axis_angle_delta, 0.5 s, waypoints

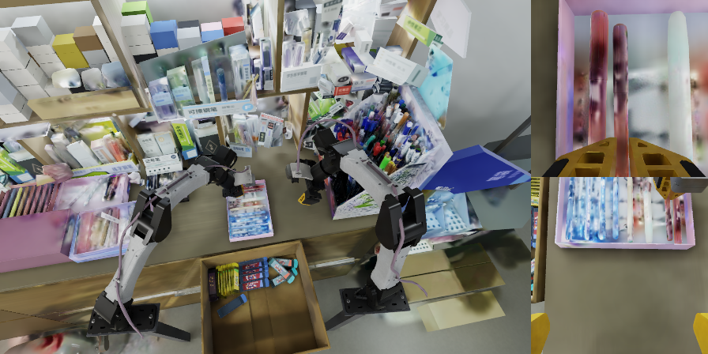R 349 -187 174, 2 57 -82, 99 7 8, 93. L 436 20 26, 6 -47 -88, -100 -6 -4, 7. Camera -144 -43 997, 55 -3 -83, -7 -100 -1

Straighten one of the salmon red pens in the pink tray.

right position: 0.0 0.0 0.0; gripper: 9.4
left position: -1.9 -0.7 1.2; rotation: -0.11 0.95 -0.27 1.1; gripper: 0.4
